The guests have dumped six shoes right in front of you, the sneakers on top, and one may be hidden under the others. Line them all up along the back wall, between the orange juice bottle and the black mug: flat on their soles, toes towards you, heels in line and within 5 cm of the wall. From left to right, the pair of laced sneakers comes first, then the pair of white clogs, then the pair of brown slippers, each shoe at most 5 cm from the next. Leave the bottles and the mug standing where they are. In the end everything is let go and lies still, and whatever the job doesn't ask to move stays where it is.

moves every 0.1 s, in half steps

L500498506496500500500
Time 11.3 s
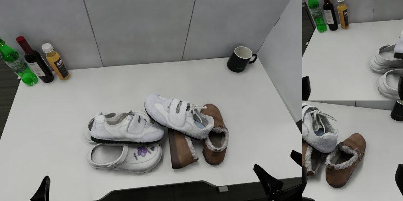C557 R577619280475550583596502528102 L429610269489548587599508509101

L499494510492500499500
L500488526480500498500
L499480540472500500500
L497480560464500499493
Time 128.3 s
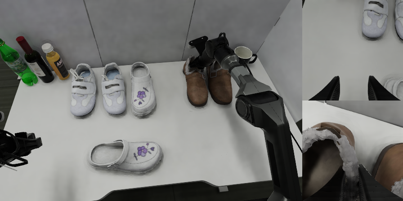C557 R558663401501591542594485531013 L417617297491580559598498518032

R500502506
hold
hold
hold
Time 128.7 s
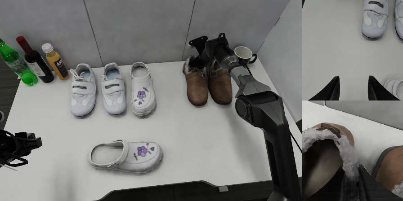C557 R558663402501590543594484531013 L417617297491580559598498518032

hold
R500502498498502500514
R500506496
R500506496498502500507
R503502492
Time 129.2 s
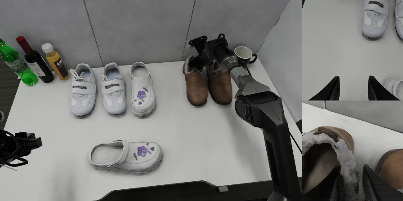C557 R557664403500589545594484531024 L417617297491580559598498518032

R505502490
R505504488494502498500
R505504488494502498500
R505502488494502500500
R503504488494500500510
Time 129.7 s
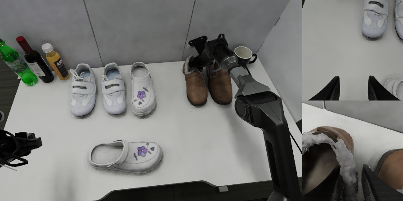C557 R558664403500590544594484531025 L417617297491580559598498518032

R503502490494500500510
R503498492496500500506
R500498496
R498496498
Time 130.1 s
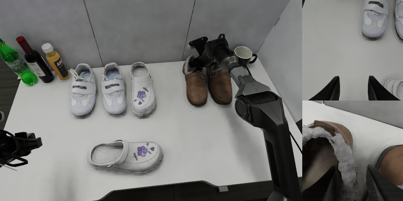C557 R558664402501590543594484531032 L417617297491580559598498518032

R498496498
R498488496
R497478490
R496456480
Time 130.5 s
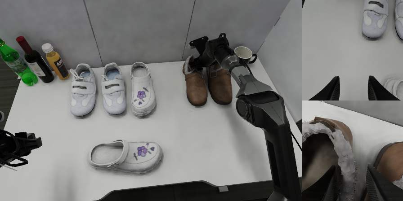C557 R559663400501591541594484531032 L417617297491580559598498518032

R494438471
R475422462502494500500
R458416454502490502500
R440430453500484502500
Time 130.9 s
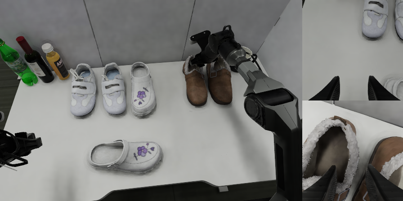C557 R556650394500591542593484533032 L417617297491580559598498518032

R427448454498482502500
R425464460496480502500
R423476458496480502508
R421480455496478502508
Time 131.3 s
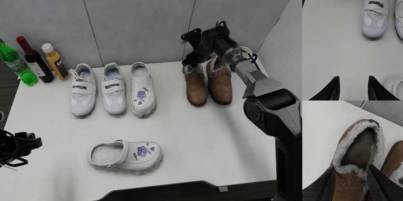C557 R544644388496592539589486543038 L417617297491580559598498518032

R417480455498478502500
R438486467500484502500
R441492463498484502508
R439494459498482502508
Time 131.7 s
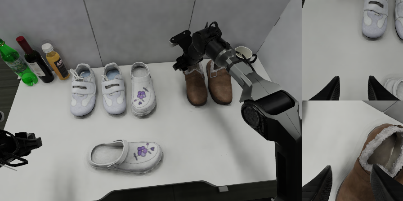C557 R534642382491592537585487551045 L417617297491580559598498518032

R428494452498480502505
R441494461498484502500
R441494459498484504508
R440496453498482504508
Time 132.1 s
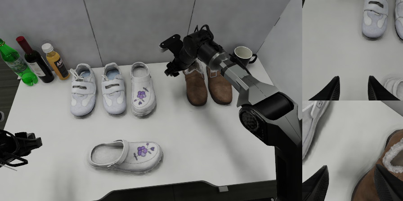C557 R525642375487593534580489559053 L417617297491580559598498518032

R434496444498480502500
R443496455500484502500
R443494455500482504508
R442492451500482504508
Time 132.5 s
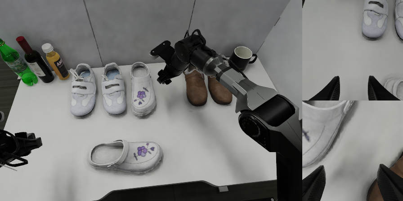C557 R516641366484594530575491566061 L417617297491580559598498518032

R434492443500478504500
R445492455502482504500
R446492453502482504508
R444492451500480504508
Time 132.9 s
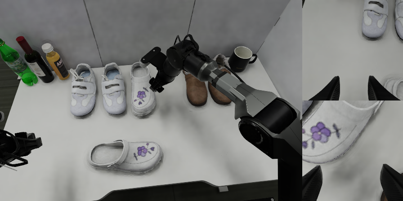C557 R508641358481594527568493573068 L417617297491580559598498518032

R436490443500476504505
R448492454500480502500
R450492448500478502508
R448492444500476500508
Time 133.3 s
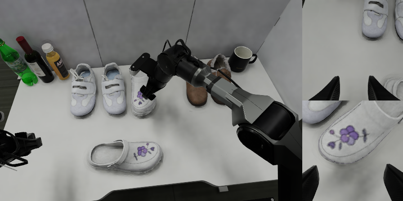C557 R500639350477594524559494581076 L417617297491580559598498518032

R441490433498472500500
R452492448498478500500
R454492444498476502508
R453488442500476502508
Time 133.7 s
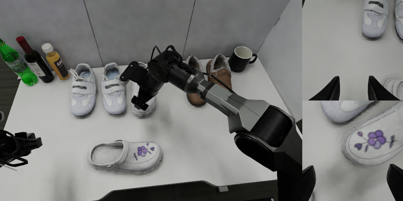C557 R492639341475595519548495588084 L417617297491580559598498518032

R445488431500472502505
R456492444500478502500
R459494438500476502508
R461496435498476502508
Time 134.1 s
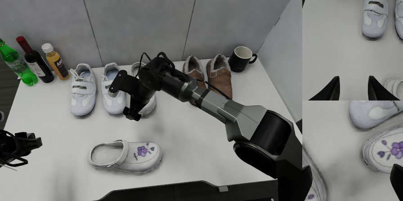C557 R485637332473595515536495593092 L417617297491580559598498518032

R458498424498472500500
R465500439498478500500
R469502435498478500508
R472506429498478502508
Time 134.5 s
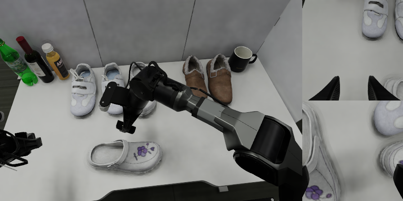C557 R480638321472595510524497597099 L417617297491580559598498518032

R470506423498476502500
R471504435498480504500
R472500446500484504500
R478500454500486504500
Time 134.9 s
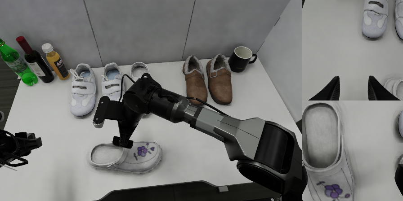C557 R477639311472596505514499599101 L417617297491580559598498518032

R479500458500488504500
R481500462500488504500
R482500468500490504500
R484500477502492504500
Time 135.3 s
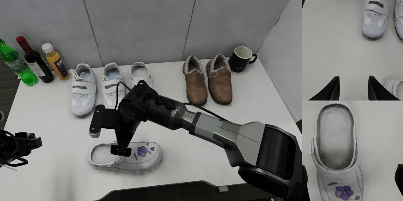C557 R475639305472596502508500600101 L417617297491580559598498518032

R486500481502494504500
R486500481502494504500
R488498481502494504500
R488498481500492504500
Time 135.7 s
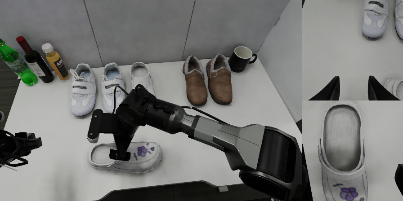C557 R474639302472596502505500600101 L417617297491580559598498518032

R487498485500494506500
R489498489502496506500
R491498493
R490498495
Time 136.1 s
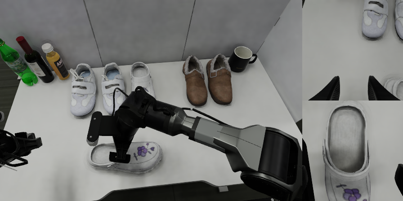C557 R474639301471596501504500600101 L417617297491580559598498518032

R492498497
R492498499
R494498500
R496498500
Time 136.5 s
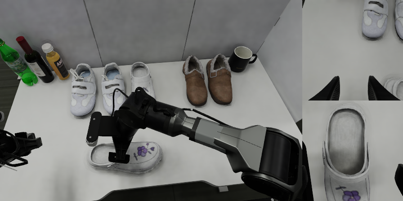C557 R473639301470595502504499600101 L417617297491580559598498518032

hold
hold
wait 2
R498510498
R496520498
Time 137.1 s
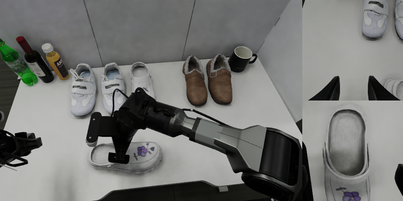C557 R473640301469595502503499600101 L417617297491580559598498518032

R494542496498498500500
R492560495
R494574496
R496580496
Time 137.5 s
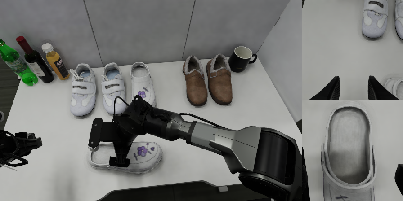C557 R472647300468595501502500600101 L417617297491580559598498518032

R498576496
R498568496
R498560496
R498554496
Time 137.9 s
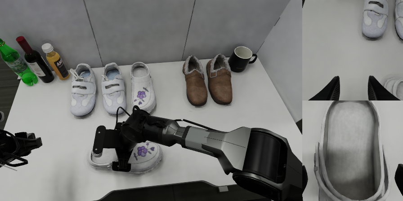C557 R472657299468595501502500600101 L417617297491580559598498518032

R498544496
R500534498
R500522500
R502516500
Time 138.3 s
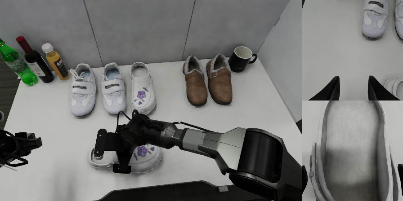C557 R472660298468595501502500600101 L417617297491580559598498518032

R502514500
R502514500
R502512500498500496460
R502512500498500496460
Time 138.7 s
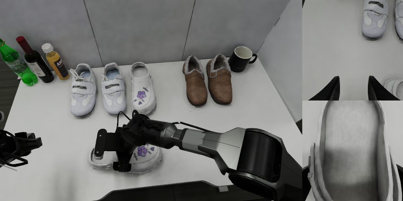C557 R472661299468595501502500600088 L417617297491580559598498518032

R502510498498500498460
R502510498498500498460
R502508498498500498460
R502498498
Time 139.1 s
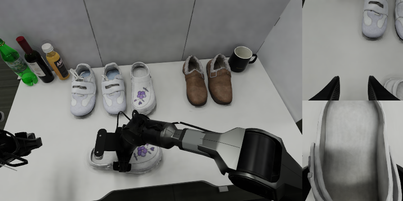C557 R472661299468595501502500600088 L417617297491580559598498518032

R502488498
R502464498
R504442498
R502434500
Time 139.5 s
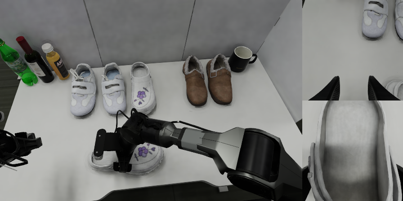C557 R473659297472596498501503600088 L417617297491580559598498518032

R498430504
R493438507505502506490
R493446507505502508490
R493456507505502508490
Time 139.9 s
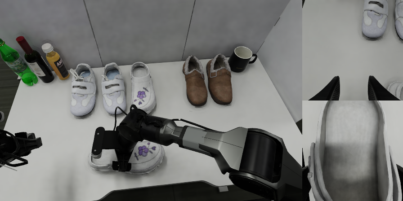C557 R473656297473596497502503600088 L417617297491580559598498518032

R493460507505502508490
R493460507505502508490
R493460507507502509490
R493466507505500506490
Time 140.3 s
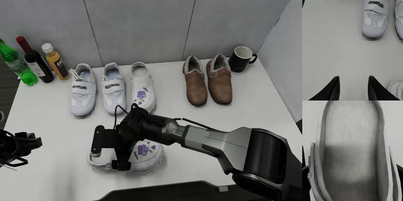C557 R473653298471596499502502600088 L417617297491580559598498518032

R496478506
R498492502
hold
hold
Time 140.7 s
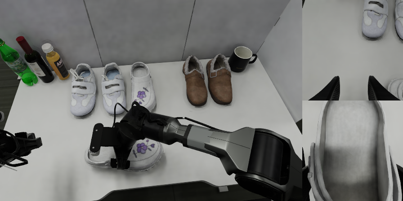C557 R472651298470595500502501600088 L417617297491580559598498518032

hold
R500492506500504500490
R501480514500506500490
R502454530500514502490
R502432546502520504490
R510418569504530506490
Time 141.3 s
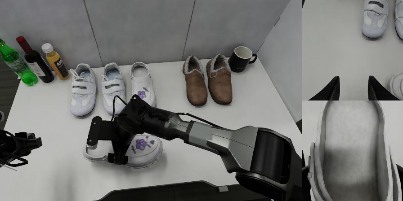C557 R472644302469595502508500600088 L417617297491580559598498518032

R517414588504536506490
R520434594504538506490
R520456596505538508490
R518480580504532506490
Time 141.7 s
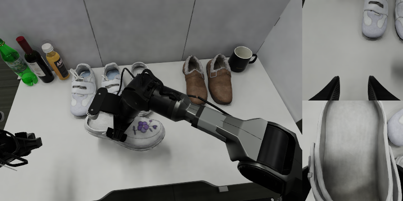C557 R474632315466593512527498596088 L417617297491580559598498518032

R518494580504532506490
R517498586505532508490
R515502586505532508490
R516500594507532511490
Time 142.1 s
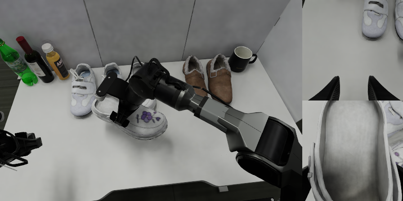C557 R478631327466592519543497590088 L417617297491580559598498518032

R518498596507532513490
R521496592509532513490
R527496592507534513490
R531494593507536513490
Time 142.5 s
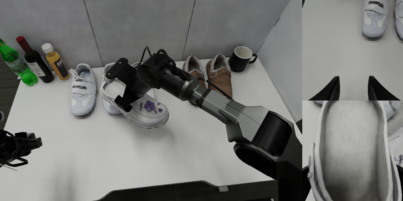C557 R482631340465590528558497581088 L417617297491580559598498518032

R529494583505532510490
R538496581505534510490
R544496580503536510490
R538496571503532508490
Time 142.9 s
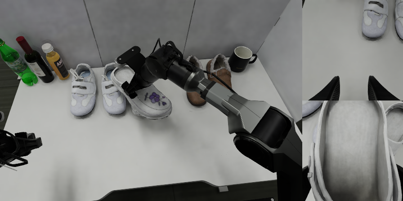C557 R489630351468588535572499569088 L417617297491580559598498518032

R546496572503534508490
R552496572503536508490
R545498562501532508490
R551496566503534508490
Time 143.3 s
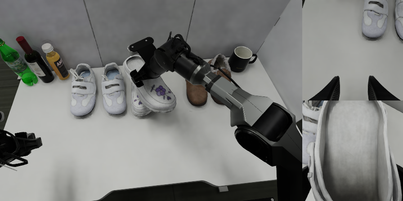C557 R497629360472587541584501555088 L417617297491580559598498518032

R557496567503534508490
R549498558503530508490
R555500563501532508490
R559502565501536508490
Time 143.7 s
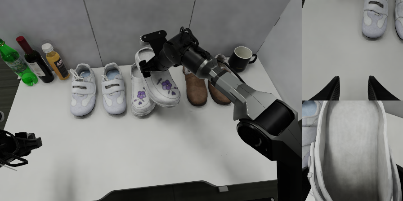C557 R505629367477586545592504539088 L417617297491580559598498518032

R550502554502530506490
R554522551498530502490
R554542551494530500490
R543542542494524500490
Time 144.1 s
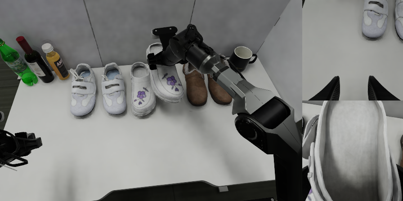C557 R513632374483587547597506524088 L417617297491580559598498518032

R537558535490522497490
R534568531489520493490
R532574529487518493490
R528582524487516493490
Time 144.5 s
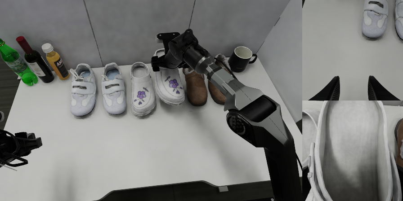C557 R517642378490590542599504514088 L417617297491580559598498518032

R526580520489514493490
R525572518492512495490
R517546513496508496490
R513538513
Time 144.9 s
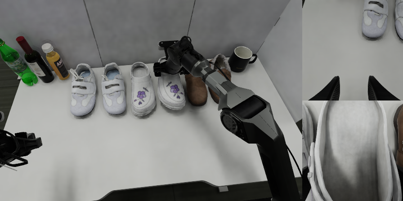C557 R520652379495593537600502508088 L417617297491580559598498518032

R509536515
R507538515502504500490
R507538513
R509530511
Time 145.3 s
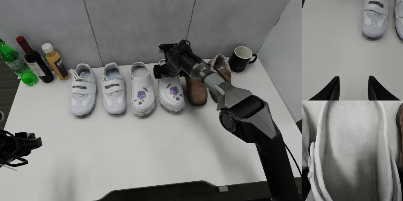C557 R520656380496593538600502507088 L417617297491580559598498518032

R507526513
R507524515
R507526515
R507522515
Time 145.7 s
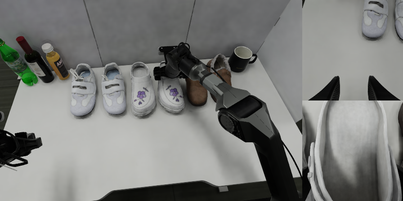C557 R520659380496593537600502507088 L417617297491580559598498518032

R507518515
R507516515
R507516515
R507516515
R507514513
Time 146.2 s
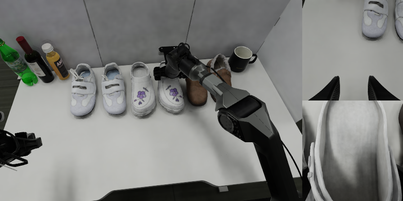C557 R520659380496593537600502507088 L417617297491580559598498518032

R507514513
R507514513
R507514513
R505514510
R505512508
R504510506
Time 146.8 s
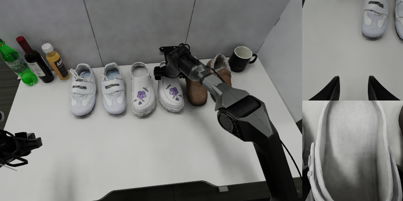C557 R521660382495592538600502506088 L417617297491580559598498518032

R504506502
R504504500
R504502498
hold
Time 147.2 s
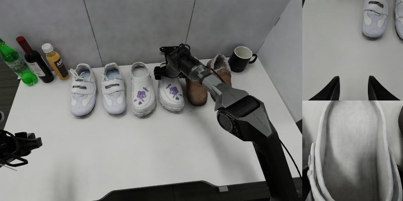C557 R521661382495592539600502506088 L417617297491580559598498518032

R502502496
R500502496
R500500496
R500500496
R500502496
R500502496
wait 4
R500502496496500500514
R500506494496500498514
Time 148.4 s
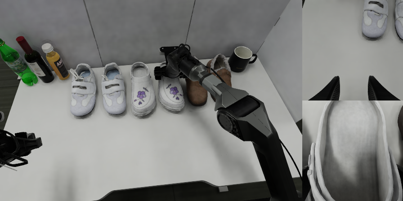C557 R521661382496592538600502506095 L417617297491580559598498518032

R500504496496500500513
hold
R498492496
R499482492
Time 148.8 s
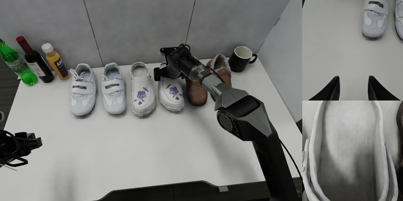C557 R522662381497593537600500506101 L417617297491580559598498518032

R502460478
R507436468
R521414460504500504500
R534402457
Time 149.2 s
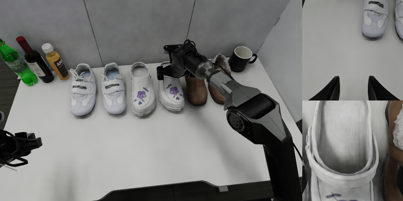C557 R526653376498593536600500507101 L417617297491580559598498518032

R556402458504498504500
R571404462504496504500
R588412459504496502500
R594418455504496504500
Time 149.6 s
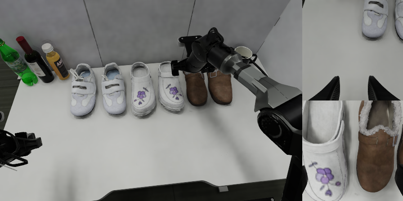C557 R539637369498593537600499509101 L417617297491580559598498518032

R580432454504496504500
R566442457505496506500
R556450458505496506500
R532466473505496506500
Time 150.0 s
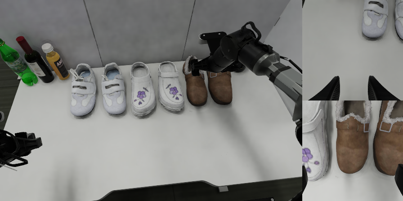C557 R552628361497592538599499511101 L417617297491580559598498518032

R530468470506496504500
R537468463506496504500
R548464454506496504500
R533470469505498506500
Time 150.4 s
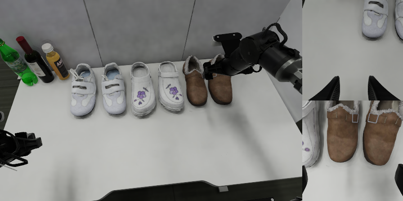C557 R561624354497592539599497513101 L417617297491580559598498518032

R531474464505498506500
R534476457506498504500
R543474445506496504500
R527478462506498504500
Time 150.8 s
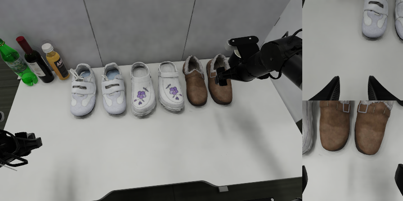C557 R568621346497591540599497515101 L417617297491580559598498518032

R527480460507498507500
R532484454507500507500
R543484443507500507500
R529484462508500505500
